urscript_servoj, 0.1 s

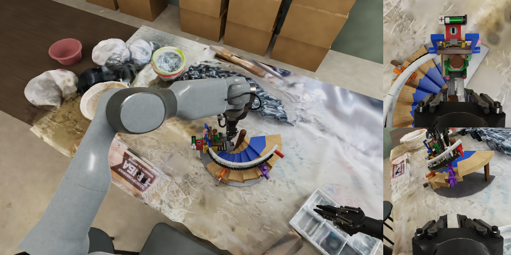R joints 52 11 -101 77 66 -12 -73, 470 -342 169, 16 77 -62, 88 -40 -27, 21. L joints 129 91 -63 -55 91 -46 -48, 621 27 131, 2 -2 -100, 90 43 1, 32. Camera 135 -39 949, 47 23 -85, 44 -90 0
servoj([0.9068, 0.1914, -1.7643, 1.3360, 1.1559, -0.2090, -1.2782]) # right
rq_move(194) # right
servoj([2.2523, 1.5833, -1.0994, -0.9526, 1.5912, -0.8040, -0.8416]) # left
rq_move(164) # left

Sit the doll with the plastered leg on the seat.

rq_move(192) # right
servoj([2.2550, 1.5788, -1.1026, -0.9637, 1.5860, -0.8067, -0.8296]) # left
rq_move(172) # left
